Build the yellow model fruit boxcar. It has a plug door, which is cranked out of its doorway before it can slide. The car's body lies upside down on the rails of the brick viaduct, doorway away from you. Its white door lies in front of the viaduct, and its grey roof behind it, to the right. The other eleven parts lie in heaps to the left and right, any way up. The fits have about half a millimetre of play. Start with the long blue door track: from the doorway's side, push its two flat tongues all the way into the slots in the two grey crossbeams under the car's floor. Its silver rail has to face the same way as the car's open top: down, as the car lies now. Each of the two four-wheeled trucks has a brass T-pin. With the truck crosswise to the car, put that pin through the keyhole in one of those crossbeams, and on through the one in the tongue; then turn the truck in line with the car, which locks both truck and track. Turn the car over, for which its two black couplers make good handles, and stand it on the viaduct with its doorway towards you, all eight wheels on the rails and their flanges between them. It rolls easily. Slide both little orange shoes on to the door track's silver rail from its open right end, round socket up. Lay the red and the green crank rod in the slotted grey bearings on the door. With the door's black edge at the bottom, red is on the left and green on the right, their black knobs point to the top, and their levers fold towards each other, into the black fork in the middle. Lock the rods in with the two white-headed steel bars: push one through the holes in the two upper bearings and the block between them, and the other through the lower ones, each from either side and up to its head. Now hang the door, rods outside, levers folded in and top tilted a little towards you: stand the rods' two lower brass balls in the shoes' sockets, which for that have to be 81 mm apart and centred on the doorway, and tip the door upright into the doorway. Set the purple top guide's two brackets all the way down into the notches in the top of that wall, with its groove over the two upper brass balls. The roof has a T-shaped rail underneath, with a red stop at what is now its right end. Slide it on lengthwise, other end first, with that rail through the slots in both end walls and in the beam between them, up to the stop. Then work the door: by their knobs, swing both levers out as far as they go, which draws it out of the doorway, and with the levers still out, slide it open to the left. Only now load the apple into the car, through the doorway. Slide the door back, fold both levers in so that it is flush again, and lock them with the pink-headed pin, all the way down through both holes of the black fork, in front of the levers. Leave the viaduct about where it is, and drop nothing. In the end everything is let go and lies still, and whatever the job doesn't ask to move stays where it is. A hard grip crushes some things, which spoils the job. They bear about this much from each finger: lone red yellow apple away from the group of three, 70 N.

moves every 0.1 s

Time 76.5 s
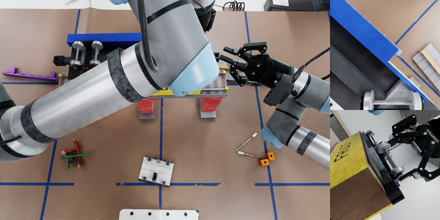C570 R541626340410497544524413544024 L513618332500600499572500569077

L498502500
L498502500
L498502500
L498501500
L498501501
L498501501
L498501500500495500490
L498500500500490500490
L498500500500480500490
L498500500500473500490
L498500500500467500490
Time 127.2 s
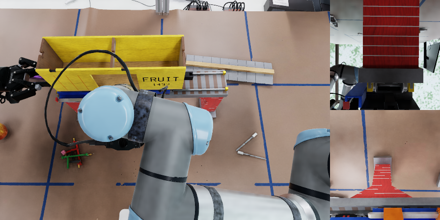C570 R478638312499587549400500498038 L413642329600500504496500600038

R500485492 L472515476493483505500
R500490495 L483521462488473508500
R500494497 L495531447484463512500
R500497498 L502538436481455516500
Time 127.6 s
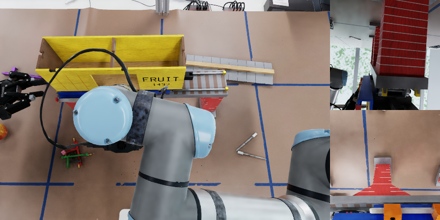C570 R478636311499587549400500498038 L409647321597506523476509597038

L505542431480452518483
L504543429480450520483
L502542428481451521483
L501541429481452521490
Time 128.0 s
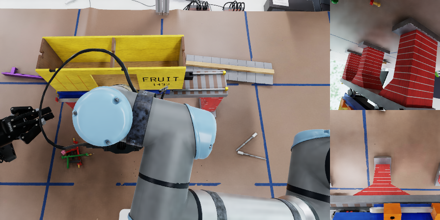C570 R478635310499587549400499498038 L412657307581523554442518579024

L499537430482455520500
L498533432483457519500
L501527437486461516500
L502523441488464514500
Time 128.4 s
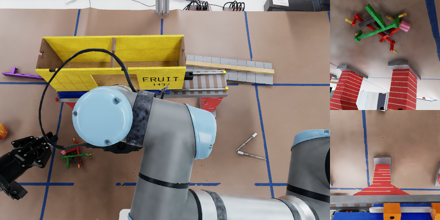C570 R478635310498587549400499498038 L411668289546547575412516544021

L505520444489467513500
L508519446489468512500
L511520445488467512500
L513521443487465513500
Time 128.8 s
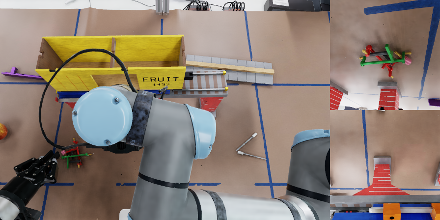C570 R478635310499587549400499498038 L412675276520559578402510517021

L513518448489467512500
L511515453491469511500
L508509466494477509500
L505505478497485506500
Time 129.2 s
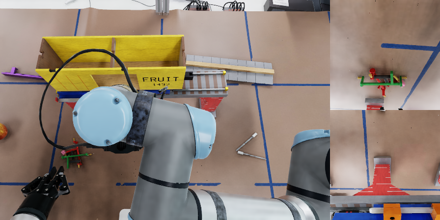C570 R478635311499587549400499498038 L414679265495566575400502492021

L503502488498492503500
L501501493499496502500
L501501496
L500501498
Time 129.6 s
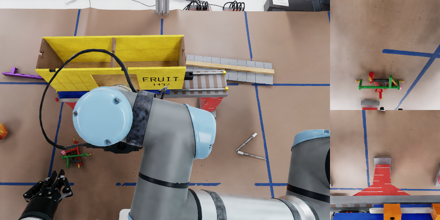C570 R478635310499587549400499498038 L415679263490567574401500487021

hold
hold
hold
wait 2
L500504501
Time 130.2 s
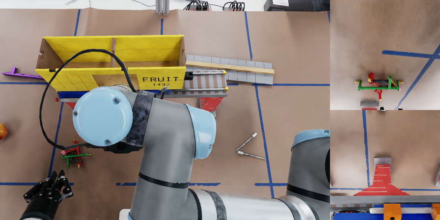C570 R478636310499587549400500498038 L415679263489567573401499487021

L500509501
L499521503
L498531505501500500500
L497538509
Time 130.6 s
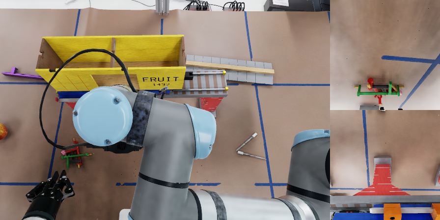C570 R478635311499587549400500498038 L415683263490567574401499487021

L497542513502500500500
L496538518
L496534522
L496527522
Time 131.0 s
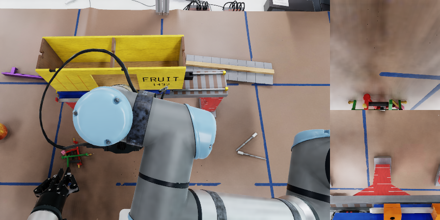C570 R478635311499587549400500498038 L414693267490566574401499487021

L497521520
L498515516
L499511512
L499507508
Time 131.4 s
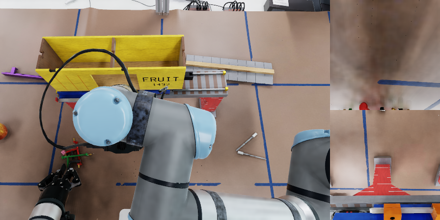C570 R478635311499587549400500498038 L413697271490566575401499487021

L500504505
L500502503
hold
hold
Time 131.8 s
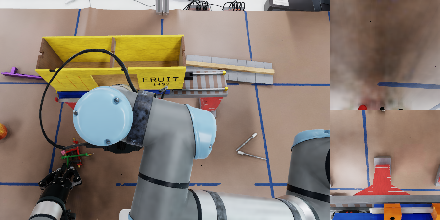C570 R478635311499587549400500498038 L413698272490566575401499487021

hold
hold
L500499500500500500479
L500500500500500500479
L500500500500500500479
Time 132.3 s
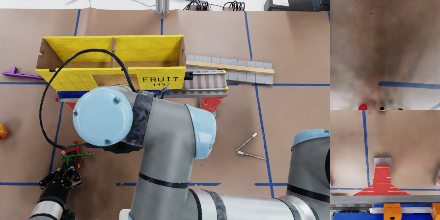C570 R478635311499587549400500498038 L413698272490566575401499487021

hold
L500500500500500500494
L500500500500500500495
L500500500500500500495
R503501499501503507500 L500496500500500500495
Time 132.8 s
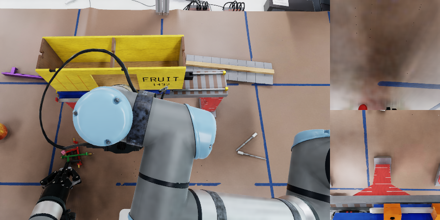C570 R478635311498587549400499498038 L413698272490566575401499487005

R507501498502507515500 L500492500
R525505490499515527500 L500482500500499499495
R542509481496523538500 L500473500
R560521467490528536500 L506468500496494490495
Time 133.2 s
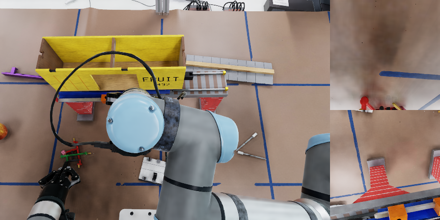C570 R481636310490586550401484506038 L413695272490566575401500487005

R574532457484531531500 L512466500493489482495
R581545449479530519500 L528466500486480465495
R583556445475529510500 L543466500481473451495
R580566443474529503500 L562464497475469440495
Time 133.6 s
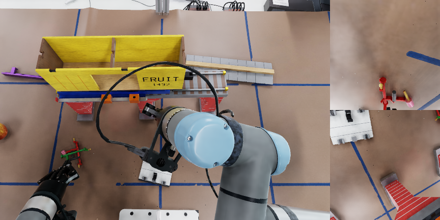C570 R501646298481590540414465537038 L419687272497575567407522471005

R577574443473529499500 L578462495470468433495
R565584446474531500500 L593459490465472432495
R555591449475532502500 L603456487463476433495
R535597458478532510500 L610459482460482438495
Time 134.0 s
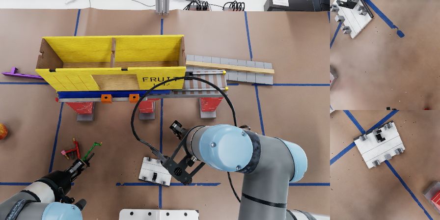C570 R517666285488596524427475564038 L439679270528584547440553440005

R519602465482532516500 L614462479459487442495
R508588475487528519500 L616475476456492450495
R501573483491523519500 L616486475454495456495
R500549489494515514500 L614505477450496465495
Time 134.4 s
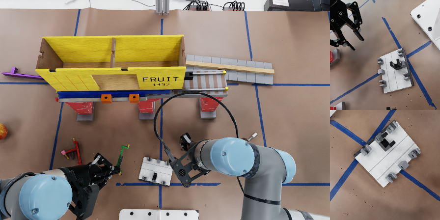C570 R520687279479596516448475582038 L467673264561576521470547417005

R500530493496509509500 L610521479447497473495
R501516496498505505500 L598531485447497482495
R501509497499502502500 L586538489448498490495
R501505498 L562533494459499495495
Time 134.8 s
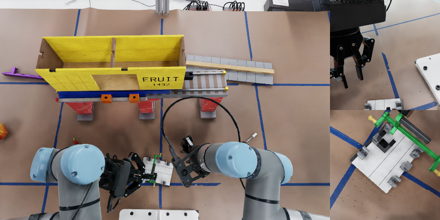C570 R519692278474595515455474585038 L492679260574566492479512403005

R501503498 L542528497470499498495
R501502499 L524518499482499500495
L513511500490500500495
L506506501495500500495
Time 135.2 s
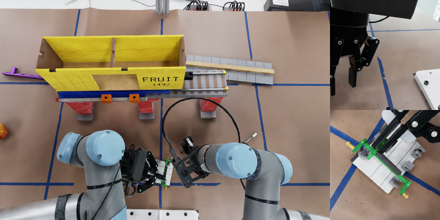C570 R520693277474595515455474585038 L500685259575563479479493402005

L503503501
L502501501
hold
hold
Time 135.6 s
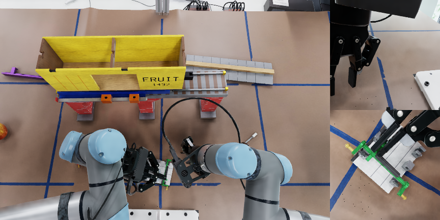C570 R520693277474595515455474585038 L500685259575563478479491403005

hold
hold
hold
hold
L500499499
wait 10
L500502500499500499495
L500503500
L500504501
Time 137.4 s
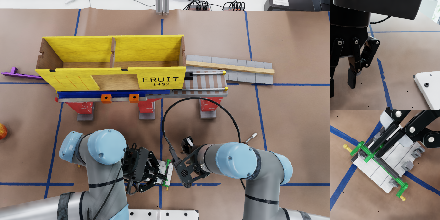C570 R520693277474595515455474585038 L501685259575562478479491403005

L499506501
L499506501
L499506501499500501495
L499505500
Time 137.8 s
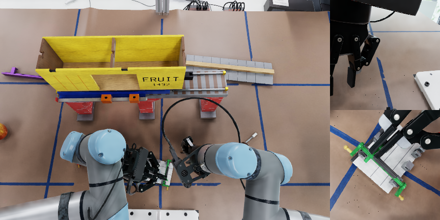C570 R520693277474595515455474585038 L500686259575562478479491403005

L499504499
L500503499501500500495
L500503499502500499495
L501503499504500499495
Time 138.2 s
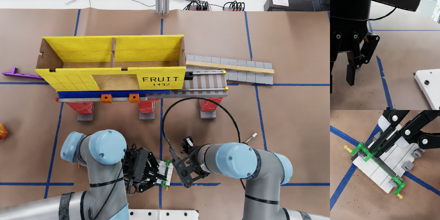C570 R520693277474595515455474585038 L500687259575562478479491403005

L500504499506500498495
L500504498507500498495
L500504498507500498495
L500505499506500499495
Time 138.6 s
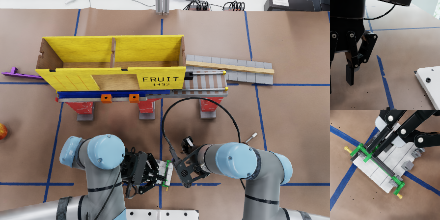C570 R520693277474595515455474585038 L500688258576562481479496402005

L500506499505500499495
L500507500503500499495
L500507500
L500507500
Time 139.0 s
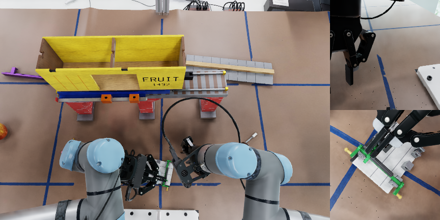C570 R520693277474595515455474585038 L500689258577562483478500402005

L500507500
L500505500
L500504500
L500502500
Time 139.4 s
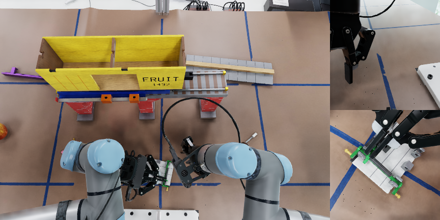C570 R520693277474595515455474585038 L500690258577562483478500402005

hold
hold
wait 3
L500500500500500500514
L500500500500500500506
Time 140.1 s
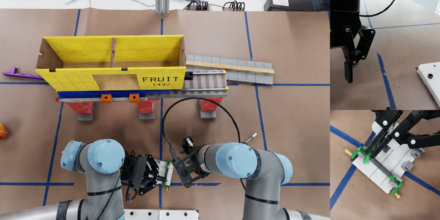C570 R520693277474595515455474585038 L500691258577562483478500402005

L500500500500500500506
L500500500500500500506
R496497491497508502463 L498498501500500500495
R491495483493515503463 L496497501
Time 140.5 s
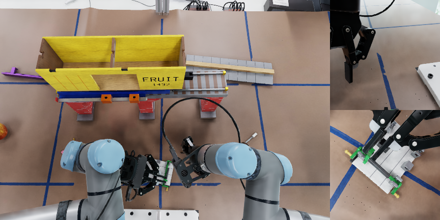C570 R520693277474595515455474585038 L500691258577562483478500402011

R479488463486533508463 L487491504502500501500
R469482446479549511490 L479486507503501501500
R463483440476554512473 L459481516513504505500
R462487439476555512486 L442479524522508508500
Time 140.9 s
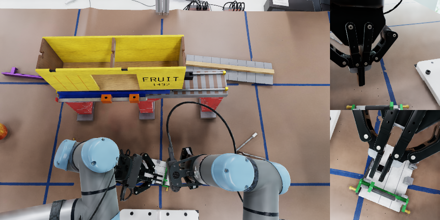C570 R513690266471595511489486598000 L495688260575564485477503403011

R468497454481542509500 L423480534532513513500
R474506469487529507500 L409481542540518518500
R478508483493517504500 L399484547543522524500
R480509493496509502500 L393486549544525528500
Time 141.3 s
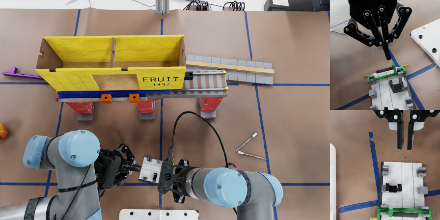C570 R507690257467594507518499598000 L475684269565576497463528412011

R480506498498504501500 L390488551541527533511
R480503501 L389490552538528536511
R481498502 L388490552533530540511
R483494503 L388490552529530543511
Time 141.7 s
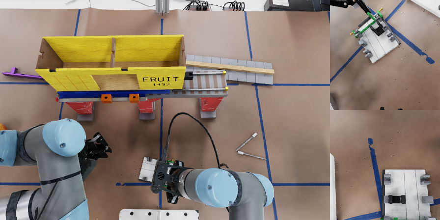C570 R502691257467594507521500598000 L449682281541590513435539435021

R489483502 L390487550524531545500
R494473502 L391484548519530546500
R498470501 L408484539513525541500
R500469500 L426484531509521534500
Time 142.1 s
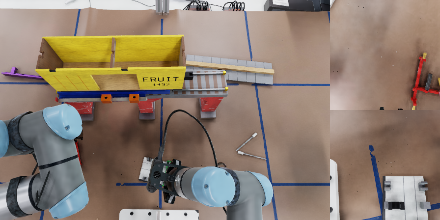C570 R500686257467594507521500598000 L423680293511597523411520460022

R501477500 L451487520505514523500
R501485500 L471491512503508514500
R501491501 L485495507501504507500
R501495501 L493497504501502504500
